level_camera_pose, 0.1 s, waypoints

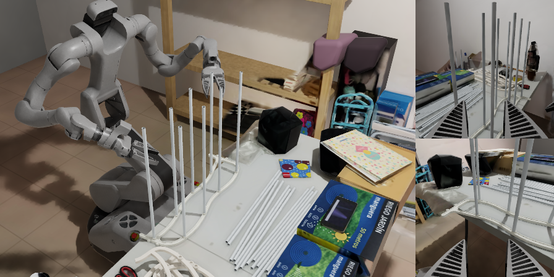R -218 1109 1483, 86 50 7, 8 0 -100, 58. L 30 929 1696, 6 21 -98, -100 0 -6, 57. Base. Camera 1246, 0 56 83, 100 0 0
R445777621586550507508500400058 L508732674506521402400500494057 B500500500

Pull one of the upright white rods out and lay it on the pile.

R445777621586550505506500400058 L508732674506521402400500494058 B510499500
